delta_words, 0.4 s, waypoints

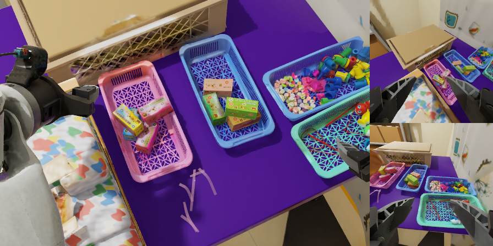R 308 696 316, -38 58 72, 88 -1 47, 79. L -190 592 359, 19 71 68, 97 -4 -23, 67. Camera 869, -1 90 44, 100 1 0

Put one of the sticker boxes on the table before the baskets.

L right 57 down 80 away 36 tipnear 15 cw 30 tipleft 9 close 24
